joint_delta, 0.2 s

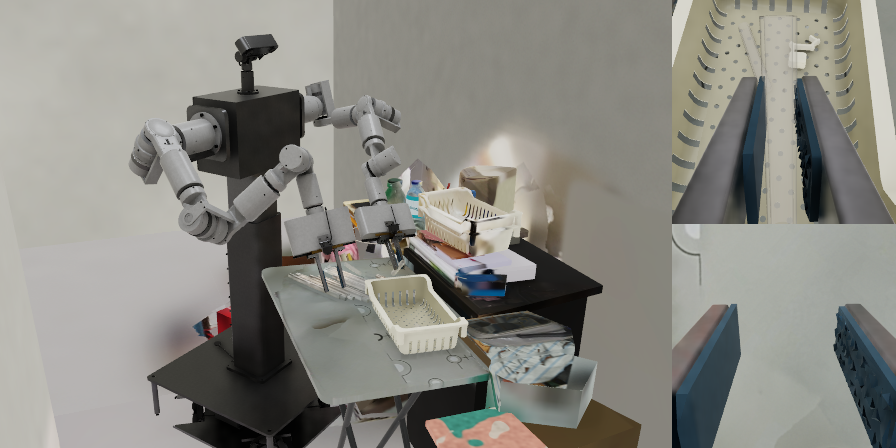R joints -36 73 61 -95 17 116 69, 564 -345 169, 45 -20 -87, -66 -73 -17, 34. L joints -16 111 57 -51 72 -9 134, 609 -101 148, 61 -49 -62, -62 -79 1, 11. Camera 1381 -1537 856, -53 78 -34, 83 56 0

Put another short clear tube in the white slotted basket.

R500500500500500500500501 L521505510518501505501496
